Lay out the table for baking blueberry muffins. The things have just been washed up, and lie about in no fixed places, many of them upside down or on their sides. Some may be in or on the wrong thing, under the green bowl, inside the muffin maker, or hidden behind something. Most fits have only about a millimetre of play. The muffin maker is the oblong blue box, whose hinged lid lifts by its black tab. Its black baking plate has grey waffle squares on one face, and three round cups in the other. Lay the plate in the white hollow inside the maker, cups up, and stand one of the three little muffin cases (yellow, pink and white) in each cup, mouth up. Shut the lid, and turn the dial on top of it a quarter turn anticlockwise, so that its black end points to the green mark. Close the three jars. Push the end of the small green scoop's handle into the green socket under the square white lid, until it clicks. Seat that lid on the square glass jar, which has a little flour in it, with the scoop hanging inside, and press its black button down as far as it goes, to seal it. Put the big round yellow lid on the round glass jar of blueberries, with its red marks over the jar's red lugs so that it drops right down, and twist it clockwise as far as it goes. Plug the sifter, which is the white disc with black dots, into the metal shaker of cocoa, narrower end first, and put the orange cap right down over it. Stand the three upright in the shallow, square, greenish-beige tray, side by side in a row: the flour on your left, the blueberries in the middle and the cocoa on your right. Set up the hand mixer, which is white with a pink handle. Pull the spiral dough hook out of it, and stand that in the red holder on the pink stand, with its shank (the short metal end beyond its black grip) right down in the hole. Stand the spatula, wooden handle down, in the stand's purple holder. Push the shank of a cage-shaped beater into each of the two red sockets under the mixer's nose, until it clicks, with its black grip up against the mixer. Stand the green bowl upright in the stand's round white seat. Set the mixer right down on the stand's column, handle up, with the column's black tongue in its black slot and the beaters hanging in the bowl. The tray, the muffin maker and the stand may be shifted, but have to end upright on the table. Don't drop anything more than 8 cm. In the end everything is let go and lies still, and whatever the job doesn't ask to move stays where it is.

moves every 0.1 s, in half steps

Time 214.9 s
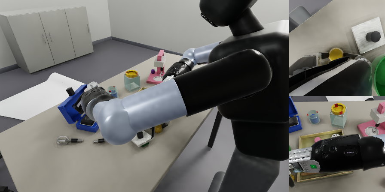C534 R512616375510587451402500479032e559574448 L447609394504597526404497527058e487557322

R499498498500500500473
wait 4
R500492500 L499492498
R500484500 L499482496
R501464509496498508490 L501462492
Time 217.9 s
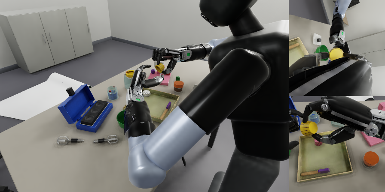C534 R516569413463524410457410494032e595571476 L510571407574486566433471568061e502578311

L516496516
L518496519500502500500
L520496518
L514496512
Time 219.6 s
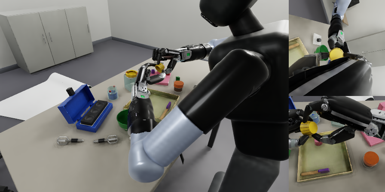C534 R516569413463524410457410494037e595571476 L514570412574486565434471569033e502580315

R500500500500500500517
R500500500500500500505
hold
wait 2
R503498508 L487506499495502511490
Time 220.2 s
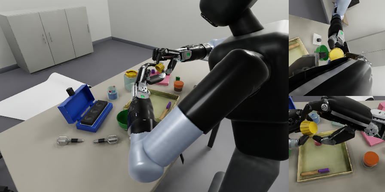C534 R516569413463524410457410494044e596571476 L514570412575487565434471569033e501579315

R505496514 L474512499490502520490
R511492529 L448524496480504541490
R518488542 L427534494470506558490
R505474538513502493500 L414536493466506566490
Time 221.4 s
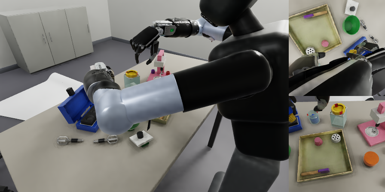C534 R497568418486594469429469437049e571545469 L464594407511597520491481598033e486554327

R473582493565502473500 L417538494466508566490
R484564494546500479500 L432538495471506553490
R488540494529500486500 L447540499478504541490
R492518499514502495500e485472479 L470532499488502524490
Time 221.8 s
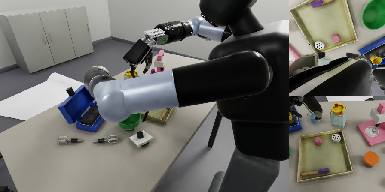C534 R494580417499600498426498432049e562542460 L451602405476597501499499600033e485553334

R496504498e495466489 L490522500496502508490
R498498504 L497510500
L500506500
hold
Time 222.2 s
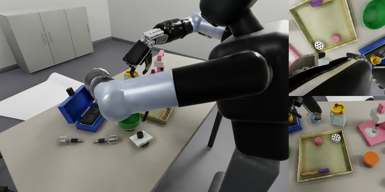C534 R493580417499600500426499433049e561538459 L450603405474597501500499600033e485553335

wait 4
L500504500
L501506502497500500490
L501508502
L500506500
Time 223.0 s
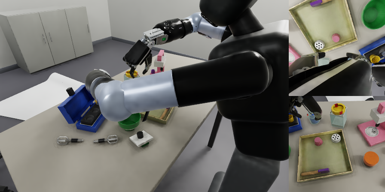C534 R493580417499600500426499433049e561538459 L451605406474597499500501600033e485554336

L500504500
L500506500
L500508500
L498506501
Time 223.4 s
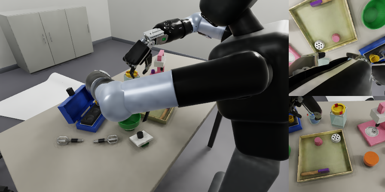C534 R493580417499600500426499433049e561538459 L451606406474597499500501600033e486554336

L498504501
L500504500
hold
hold
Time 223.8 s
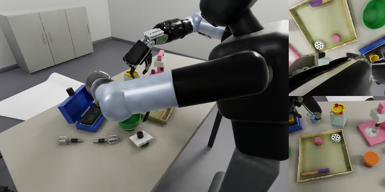C534 R493580417499600500426499433049e561538459 L450607406474597499500501600033e486555336

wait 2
L501500502499500498522
L500500500499500498522
L498498501500500500514
L500500500500500500506
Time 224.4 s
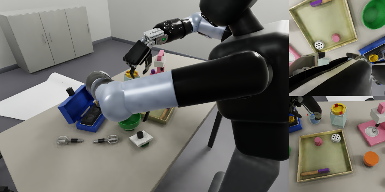C534 R493580417499600500426499433049e561539459 L450607406475597499500501600044e486555336

L500500500500500500505
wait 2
R500520500 L512494499505496489500
R500538500 L525488497510494480500
R502582499 L547474493522488462500
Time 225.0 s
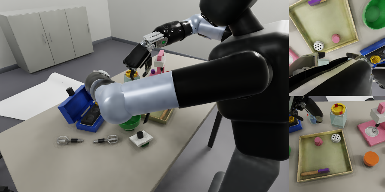C534 R493586418498600499426498433049e561541459 L455604406486599505496495600046e486555333

R502612499 L566464489530482446500
R504616499e487550489 L574460486533480439500
R503602498 L578460486533480437500
R502568499 L578460486532480435500
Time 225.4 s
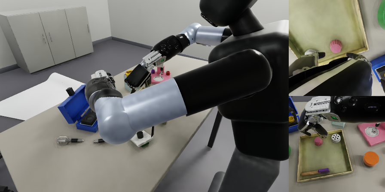C534 R493607418499600499426499433049e559550458 L471596404529591530474477594046e488557321

R503540498 L579460487535480435500
R500514497 L581460486535480435500
R500506497 L583460485535480435500
L581460486535480435500
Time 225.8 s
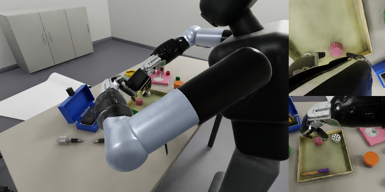C534 R493610418499600500426499433049e559552457 L488587401559557558448472580046e494562309

L581462486534480434500
L581462486534480434500
L582460488535480435500
L579460487533480437500e564560466
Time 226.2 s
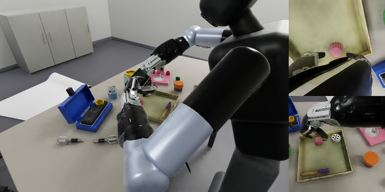C534 R493610418499600500426499433049e559552457 L505578399564508576425484564047e503570300

L578462488533482439500e570566474
L556472492525486455500
L537482493516492471500
L516490496508496487500
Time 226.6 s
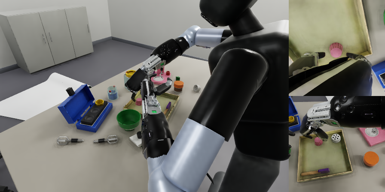C534 R493610417499600500426499433049e559553457 L516573398555479581417497556047e513579297

L504496499
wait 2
R500504500
R500510500
R503518500
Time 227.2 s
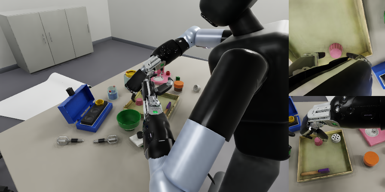C534 R493612417499600499426499433049e558553457 L516573398555478581417498556047e513579297

R504526502
R501522502
R501516502
R500508500502500499460
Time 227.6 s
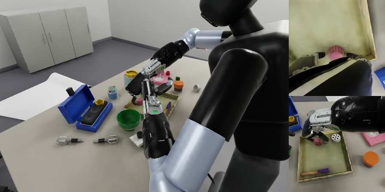C534 R494615417499600499426499433041e558555456 L516573398555478581417498556047e513579297

R501502502502500499460
R501500502500500500472
R500500503500500500472
R501500502500500500472
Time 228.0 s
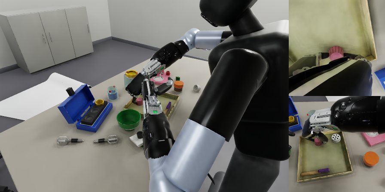C534 R494616417499600500426499433032e558555456 L516573398555478581417498556047e513579297

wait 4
R500490500
R500482500
R504460499491502504490
R510444497481504508490
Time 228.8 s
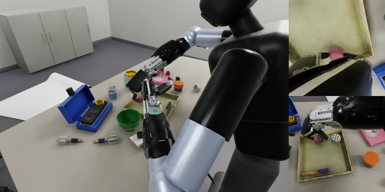C534 R495610417497600495426495433032e561553460 L516572398555478581417498556047e513579297

R524428495461508521490
R537420490442510529490
R546418496433512531490
R549418492428514534490
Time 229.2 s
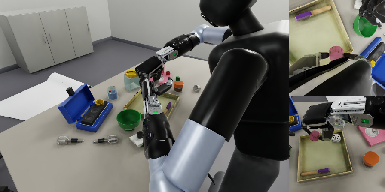C534 R502593415475586455427453451032e576555472 L516572398555478581417498556047e513580297

R549418492427514535490 L487502507502500499517
R551418493427512533490 L474502516502500499517
R548422495432512532490e579556517 L472498530500502500509
R544426493435512532490e568560505 L474496539
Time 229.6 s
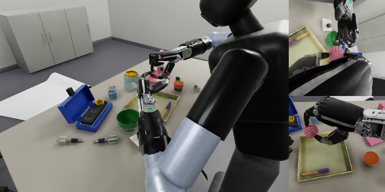C534 R512576414451543424441419492032e592563478 L511572402555477581417498556060e511581301

R533448494450510523490 L489494530
R522468496468506513490 L504496519
R510484497485502506490 L507500510
R504496499 L502502503
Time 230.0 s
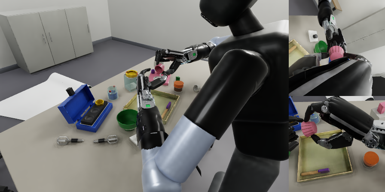C534 R516570413446522419449415511032e598569478 L511572406555477580417498556060e510583305

hold
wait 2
L504500502
L506500505
L509496513
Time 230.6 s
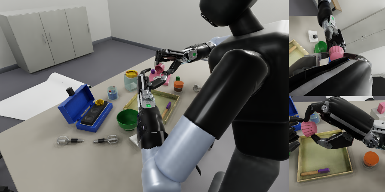C534 R516570413446522419449415511032e598569478 L511572407555477581417498556060e510583306

L513494518
L514494519503498500500
L515496521
L512498513
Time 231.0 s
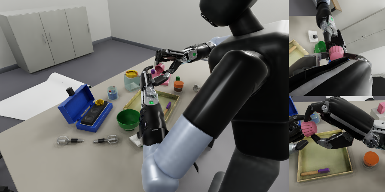C534 R516570413446522419449415511032e598569478 L514571410554476581417498555060e509585309

L507498510
L504498505500500500460
L501500502500500500460
L500502500500500500460
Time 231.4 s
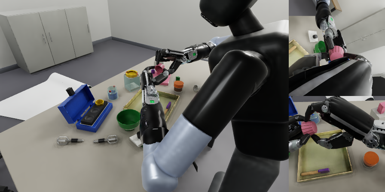C534 R516570413446522419449415511032e598569478 L515570411554476581417498555033e509586310

L500500500500500500471
L500500500498500501471
L500500500498500501471
hold
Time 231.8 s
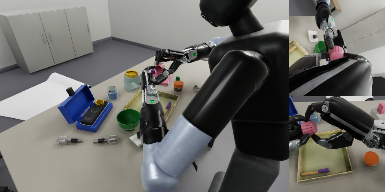C534 R516570413446522419449415511032e598569478 L515570411554477581417498555033e509586310

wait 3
R500500500500500500523
R500500500500500500523
R500500500500500500519
R498500501500500500505
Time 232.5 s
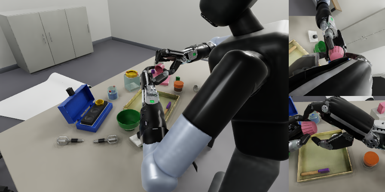C534 R516570413446522419449415511044e598569478 L515570411554477581417498555033e509585310

hold
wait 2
R505498506 L485508496493502507490
R509496513 L469514491484504516490
R519494526 L434526483467508536490
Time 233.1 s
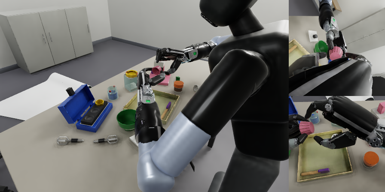C534 R517569414446522419449415511044e599568478 L512572410557485581418496557033e507583309

R525490539 L410536478453512551490
R540504545496510488500 L394540475448510557490
R551518547492518479500 L391542475446512559490
R568540547483530463510 L388542475444512560490
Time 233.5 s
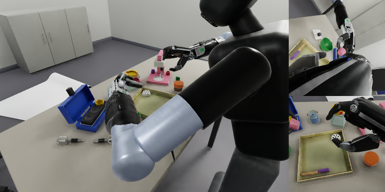C534 R525570423443524422443419517045e611563480 L492581405559539570428488568033e495565308

R581556548477540450510 L388542475444512560490
R589566545474544447507 L390542473443512558490
R589568545473546445500 L391540475445512557490
R589568545474546443500 L392538477446512559490
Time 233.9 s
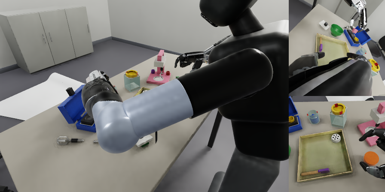C534 R544584434430536439429457556051e633551478 L465593398532589533441491580033e488554316

R589568545474544443500 L393540478446514559490
R590568543475544444500 L413542481455512547490
R590568543475546444500 L431542486462508537490
R588566543474544443500 L461534491478504521490
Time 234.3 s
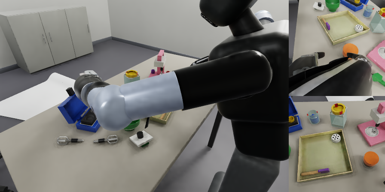C534 R563598444431555454444499583051e641537473 L448601394502600502450499586033e485551326

R586566544475544444500 L487522499493502507490
R562560532481534457500 L496512501
R541552520487526468500 L500504500
R516536506493514483500 Le498486504
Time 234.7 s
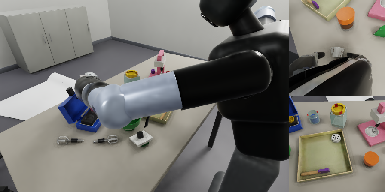C534 R574610449439568461468524592051e642533472 L447604394500600500450500587033e485552328

R498522497498504494500 Le498484504
R495510496
hold
hold
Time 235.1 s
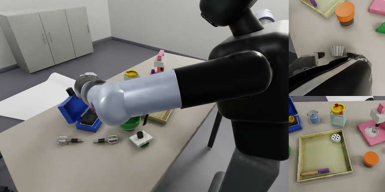C534 R573612449439569461469525592051e642536473 L447603394499600500450499587033e485550328

hold
hold
hold
hold
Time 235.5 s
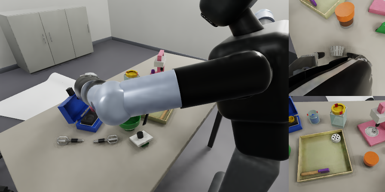C534 R573612449439569461469525592051e642536473 L447604394500600500450500587033e485550328

hold
hold
L498502501
L498504501499500498490
L501506502
